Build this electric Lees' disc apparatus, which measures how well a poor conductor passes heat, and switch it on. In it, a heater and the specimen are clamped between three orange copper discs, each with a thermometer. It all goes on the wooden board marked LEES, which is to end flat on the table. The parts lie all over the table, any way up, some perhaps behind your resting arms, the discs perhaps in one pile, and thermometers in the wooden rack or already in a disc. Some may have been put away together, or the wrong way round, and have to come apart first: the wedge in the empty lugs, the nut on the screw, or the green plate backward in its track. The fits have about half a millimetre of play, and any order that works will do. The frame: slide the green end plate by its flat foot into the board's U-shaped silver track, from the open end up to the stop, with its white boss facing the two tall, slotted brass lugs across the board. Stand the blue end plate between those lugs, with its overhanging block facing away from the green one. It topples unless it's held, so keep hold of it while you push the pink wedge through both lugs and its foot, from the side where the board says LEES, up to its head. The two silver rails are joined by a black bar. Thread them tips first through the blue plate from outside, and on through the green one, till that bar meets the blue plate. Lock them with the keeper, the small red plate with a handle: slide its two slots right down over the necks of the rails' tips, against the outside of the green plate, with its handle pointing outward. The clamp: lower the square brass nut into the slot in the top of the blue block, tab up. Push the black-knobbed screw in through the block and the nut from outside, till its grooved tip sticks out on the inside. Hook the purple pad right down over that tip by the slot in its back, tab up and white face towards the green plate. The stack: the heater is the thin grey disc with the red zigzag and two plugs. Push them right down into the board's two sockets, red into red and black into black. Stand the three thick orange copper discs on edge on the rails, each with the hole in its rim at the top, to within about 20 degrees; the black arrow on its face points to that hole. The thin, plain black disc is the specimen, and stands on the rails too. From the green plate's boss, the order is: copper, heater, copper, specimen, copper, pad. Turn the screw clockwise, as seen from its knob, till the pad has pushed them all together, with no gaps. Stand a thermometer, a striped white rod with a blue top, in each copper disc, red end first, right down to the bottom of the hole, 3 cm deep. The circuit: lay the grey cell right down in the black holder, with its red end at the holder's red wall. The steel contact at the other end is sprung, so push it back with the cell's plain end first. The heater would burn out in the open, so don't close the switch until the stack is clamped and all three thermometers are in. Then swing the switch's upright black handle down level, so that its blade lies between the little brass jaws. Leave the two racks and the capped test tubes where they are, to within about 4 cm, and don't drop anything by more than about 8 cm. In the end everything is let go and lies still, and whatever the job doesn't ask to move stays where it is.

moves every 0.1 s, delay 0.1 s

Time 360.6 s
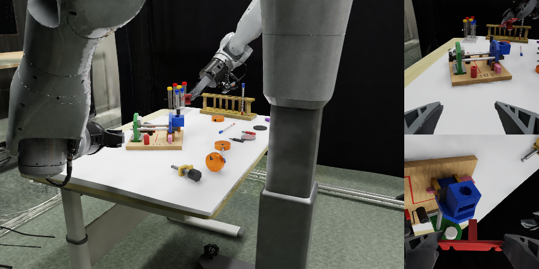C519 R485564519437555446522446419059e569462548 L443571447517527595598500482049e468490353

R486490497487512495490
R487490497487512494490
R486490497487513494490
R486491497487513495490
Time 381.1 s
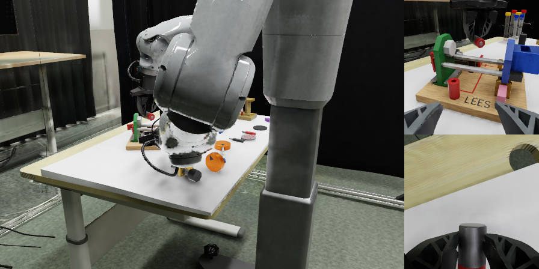C519 R447588550482597517572501570025e531496526 L467584485467526591594500534049e500523360

R482490495504485505490e500492506
R478487490505479505490e499487508
R480487484505474505490e500484510
R488490479504471503490e501483512
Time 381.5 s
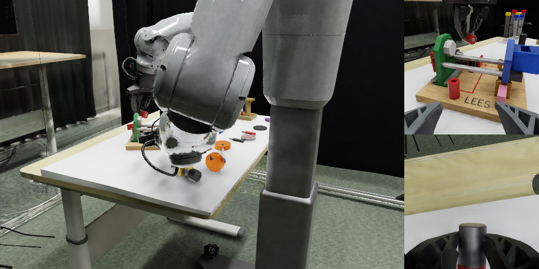C519 R439583544469594515546502589025e531492529 L467584485467526591594500534049e500523360

R500496476503470499490e502482512
R511502475502471496490e502482511
R520506476500474494490e503483510
R526508481499479493490e504485509
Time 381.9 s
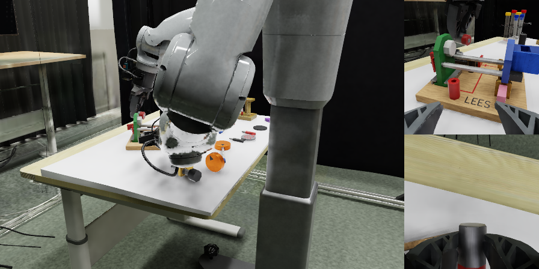C519 R444585534470596502509500600025e532486533 L467584485467526591594500534049e500523360

R525507488499485494490e504489507
R517504494500491496490e503493505
R507501499501496498490e501496502
hold
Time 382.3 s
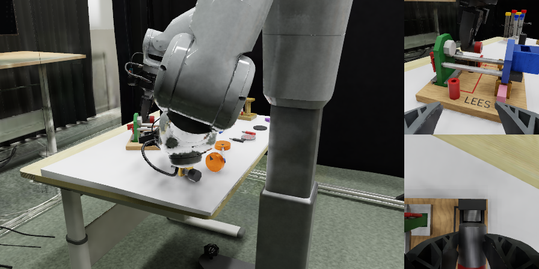C519 R450586531475597499498500600025e533483534 L467584485467526591594500534049e500523360

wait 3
R500500499
R500501499
R500503499
R500504500
R501505501
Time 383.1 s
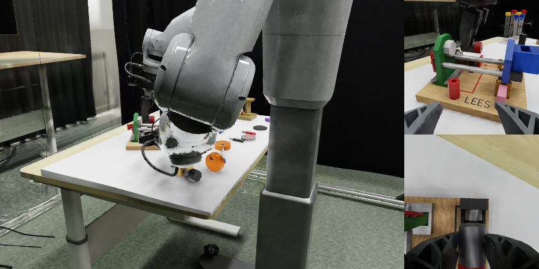C519 R450587531475597499497500600025e532483534 L467584485467526591594500534049e500523360

R501505501e495496499
R501505500e494495498
R500503502
R497501502
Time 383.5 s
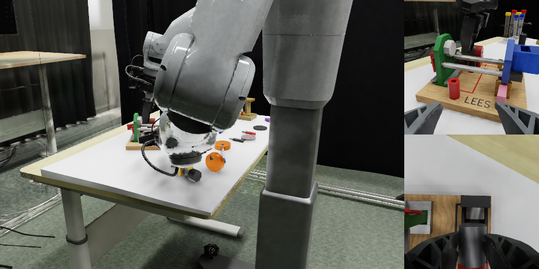C519 R450589531475597499497500600025e531483533 L467584485467526591594500534049e500523360

R496501501
R495500501
R497500501
R496500501
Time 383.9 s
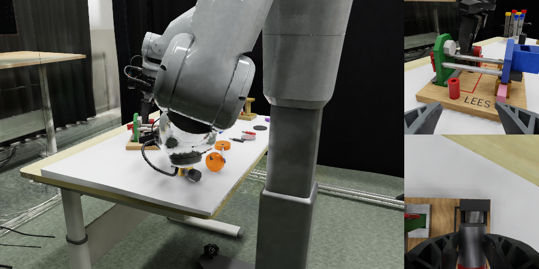C519 R449589531476597499497500600025e530483533 L467584485467526591594500534049e500523360

R496500501
R495500501
R496500501e493495498
R498501501e494495498
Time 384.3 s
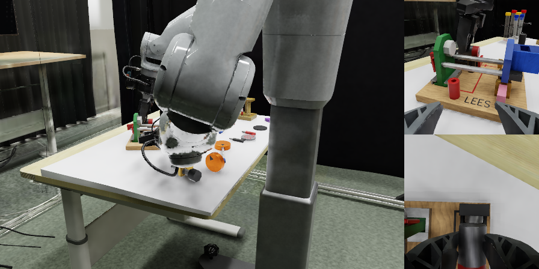C519 R448589531476597499498500600025e528482532 L467584485467526591594500534049e500523360

R498501502
R497502501
R497502501
R498503501
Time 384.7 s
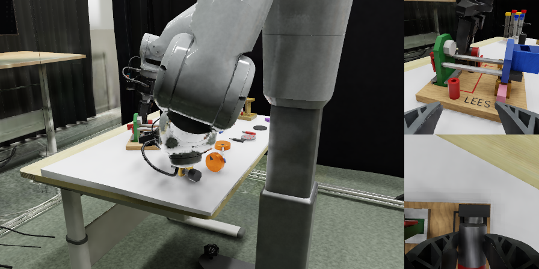C519 R448590531476597499497500600025e527482531 L467584485467526591594500534049e500523360

R499503501
R499504500
R499504500
R499504500
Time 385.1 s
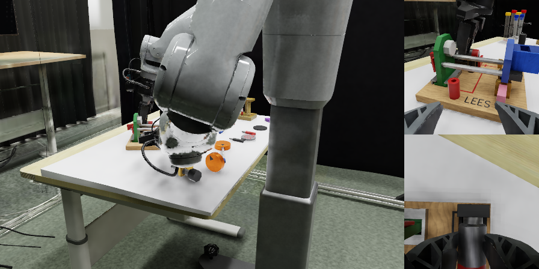C519 R448592531476597499497500600025e527483531 L467584485467526591594500534049e500523360

R499503500
R499503500
R499504500
R499503500
